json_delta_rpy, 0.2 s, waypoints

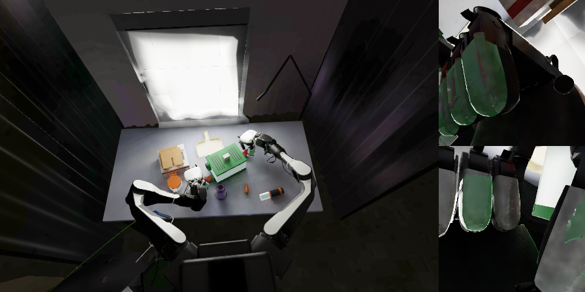R 542 -183 57, -34 60 -72, -91 -41 9, 33, tips 47 101 70, 48 43 73, 23 73 8, 36 71 -7, 49 71 -22. L 386 84 49, 33 -58 -74, 91 40 9, 39, tips 27 -106 77, 27 -39 80, 18 -73 13, 35 -70 1, 50 -70 -13. Camera -133 8 1280, 51 -2 -86, -9 -100 -2

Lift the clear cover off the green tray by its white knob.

{"right": {"position": {"x": -0.5, "y": 3.0, "z": 26.7}, "rotation": {"roll": -0.1, "pitch": -0.6, "yaw": 0.1}, "grip": 0.41, "thumb": {"thumb_x": 0.0, "thumb_y": -0.7, "thumb_z": -0.2}, "index": {"index_x": 0.0, "index_y": 0.7, "index_z": -0.2}}, "left": {"position": {"x": 2.2, "y": 7.7, "z": 21.4}, "rotation": {"roll": 0.6, "pitch": 0.9, "yaw": 0.0}, "grip": 0.51, "thumb": {"thumb_x": 0.1, "thumb_y": 0.6, "thumb_z": -0.1}, "index": {"index_x": 0.0, "index_y": -0.6, "index_z": -0.2}}}
